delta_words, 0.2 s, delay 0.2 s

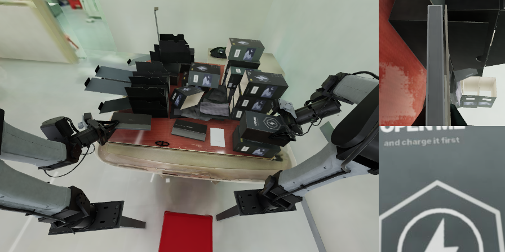R 347 424 336, -58 80 13, 24 1 97, 95. L -299 471 371, 59 23 77, 19 -97 14, 12. Camera 567, 3 79 62, 100 -4 0

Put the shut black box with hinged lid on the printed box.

R right 3 down 18 near 4 tipaway 1 ccw 1 tipleft 1 close 15 L right 2 down 34 away 2 tipnear 3 ccw 2 tipright 2 close 12
